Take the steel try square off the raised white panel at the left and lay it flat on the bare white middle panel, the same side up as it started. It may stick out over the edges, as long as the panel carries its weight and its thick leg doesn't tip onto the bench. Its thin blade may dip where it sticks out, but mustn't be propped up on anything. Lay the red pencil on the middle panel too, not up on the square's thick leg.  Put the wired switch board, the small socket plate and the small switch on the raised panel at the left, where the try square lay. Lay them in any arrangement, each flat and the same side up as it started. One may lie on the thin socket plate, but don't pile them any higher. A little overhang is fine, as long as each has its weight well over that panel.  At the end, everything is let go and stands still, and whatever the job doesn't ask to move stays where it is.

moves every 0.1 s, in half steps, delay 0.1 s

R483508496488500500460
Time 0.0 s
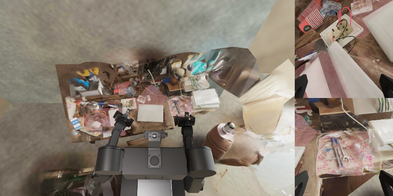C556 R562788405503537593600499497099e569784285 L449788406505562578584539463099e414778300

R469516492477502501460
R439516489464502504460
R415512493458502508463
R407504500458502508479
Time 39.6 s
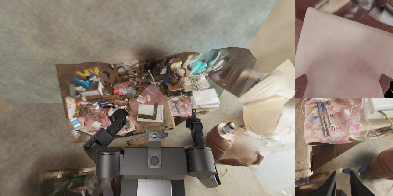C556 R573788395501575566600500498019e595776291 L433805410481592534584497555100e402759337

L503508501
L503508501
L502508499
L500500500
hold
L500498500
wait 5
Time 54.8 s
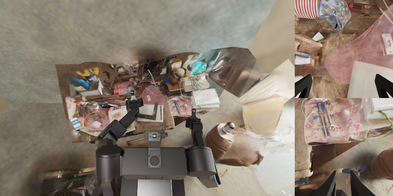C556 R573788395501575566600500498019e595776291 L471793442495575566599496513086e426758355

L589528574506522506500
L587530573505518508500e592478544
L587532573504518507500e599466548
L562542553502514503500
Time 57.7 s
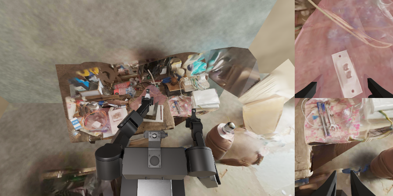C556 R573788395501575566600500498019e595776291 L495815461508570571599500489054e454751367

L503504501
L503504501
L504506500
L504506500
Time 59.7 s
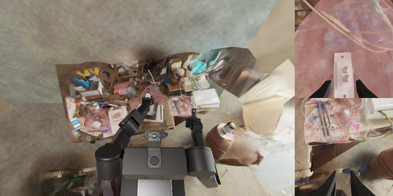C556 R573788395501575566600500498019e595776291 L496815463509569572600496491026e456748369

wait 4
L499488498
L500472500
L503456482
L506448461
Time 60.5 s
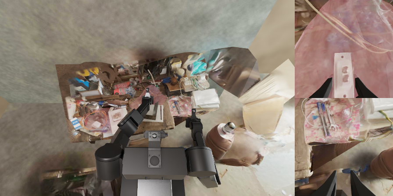C556 R573788395501575566600500498019e595776291 L495812462508570571600496493026e453750368

L495452429503498498490
L483452414503490498490
L463454419504484495490
L446458430501478494490
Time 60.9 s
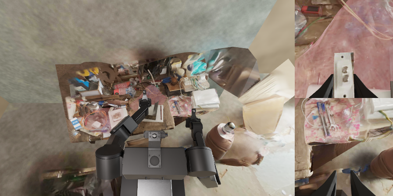C556 R573788395501575566600500498019e595776291 L486804447499572570600496506026e438759359

L428462439501474497490
L421464443501472497490
L419470443498470497490
L418472441496468498490
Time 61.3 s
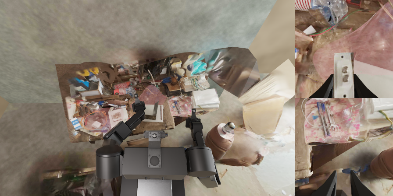C556 R573788395501575566600500498019e595776291 L470799436485573566596496526026e429762352

L417470444497468499490
L415470445497470499490e456502471
L427478449497474499490e462506470
L438492447496474493490
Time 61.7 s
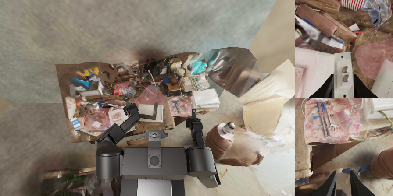C556 R573788395501575566600500498019e595776291 L451795422469577556586498551026e419762347

L455498474500484500490
L475512490
L498526494e525538465
L504536491e535546459
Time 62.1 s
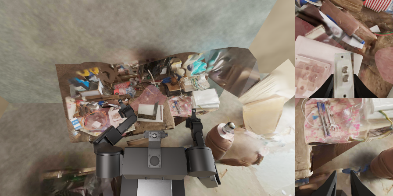C556 R573788395501575566600500498019e595776291 L443794420464575555583499556026e415763344

L506530491496494493490
L501514497498496497490
L497502502
hold
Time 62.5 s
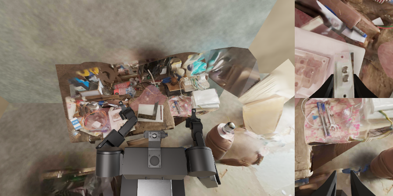C556 R573788395501575566600500498019e595776291 L444798418465577554582498557026e419768339

hold
hold
hold
hold
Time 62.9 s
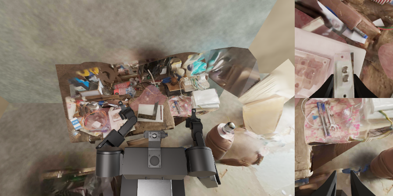C556 R573788395501575566600500498019e595776291 L444799418465577553582498557026e419768339

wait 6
L500506500
L501512502
L500510500
L501510497
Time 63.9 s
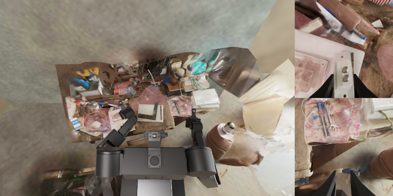C556 R573788395501575566600500498019e595776291 L444799419465576554582497557026e420769338

L500512496e517518482
L500512496e520520480
L502516492
L497508495
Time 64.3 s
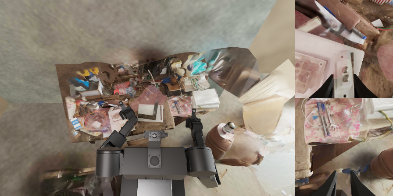C556 R573788395501575566600500498019e595776291 L445801419465577554582497557026e422771336

L496502498
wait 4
L497500499498500501514
L499500498498500501512
L501500502501500502511
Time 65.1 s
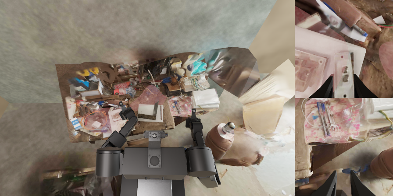C556 R573788395501575566600500498019e595776291 L444801419465577553582497558036e423771336

L499498503
hold
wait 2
L500482500
L500464500
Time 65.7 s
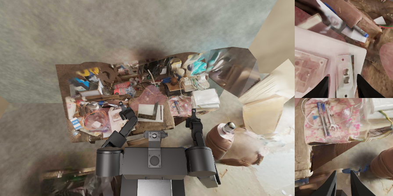C556 R573788395501575566600500498019e595776291 L444801418464578552581498559036e421770336

L500446504503522501500
L505428508506542501500
L500420488504550502500e418470479
L505418478504554502500e414464472
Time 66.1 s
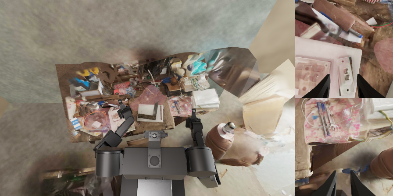C556 R573788395501575566600500498019e595776291 L443793418473578557590500543036e414767336

L507426477506542498500
L500444474504530500500
L508472483501516497500
L505484492
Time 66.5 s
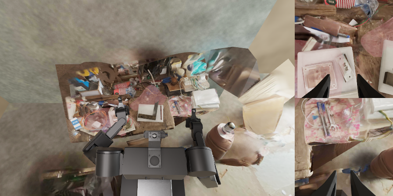C556 R573788395501575566600500498019e595776291 L445781415489577563599501516036e401761333

L503494498
L503494498
L503494498
L503494498
L502496499
hold
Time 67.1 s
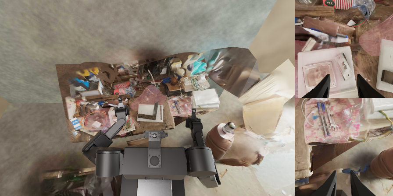C556 R573788395501575566600500498019e595776291 L445780414490577563599500516036e400760332

hold
hold
hold
hold
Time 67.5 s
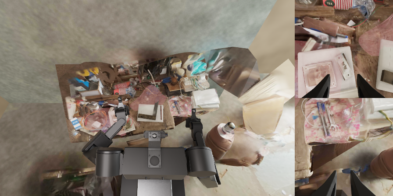C556 R573788395501575566600500498019e595776291 L445780414490577563599500516036e400760332

hold
hold
hold
hold
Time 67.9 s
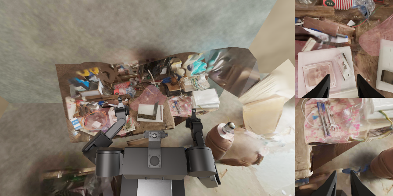C556 R573788395501575566600500498019e595776291 L445780414490577563599500516036e400760332

hold
hold
hold
hold
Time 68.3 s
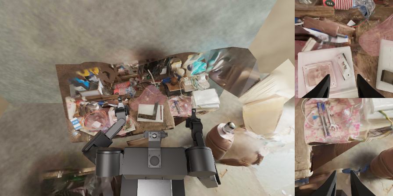C556 R573788395501575566600500498019e595776291 L445780414490577563599500516036e400760332

done
